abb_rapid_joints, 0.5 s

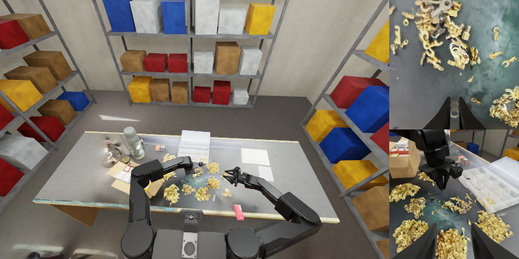R joints -64 66 82 -96 -67 32 -3, 439 -206 188, 42 87 -26, 90 -43 1, 37. L joints 75 -19 -92 73 70 -17 -72, 509 40 63, 10 -7 -99, -96 -28 -7, 9. Camera -100 -19 1156, 70 3 -71, 5 -100 0
T_ROB_R: MoveAbsJ [-63.7,65.8,82.4,-96.4,-67.1,31.9,-2.9], vmax, fine, tool0;
T_ROB_R: g_MoveTo 36.9;
T_ROB_L: MoveAbsJ [74.7,-19.3,-91.9,72.9,70.3,-17.1,-71.6], vmax, fine, tool0;
T_ROB_L: g_MoveTo 8.8;

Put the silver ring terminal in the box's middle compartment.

T_ROB_R: g_MoveTo 37.9;
T_ROB_L: MoveAbsJ [74.3,-14.3,-87.5,65.7,72.9,11.4,-69.0], vmax, fine, tool0;
T_ROB_L: g_MoveTo 0.0;
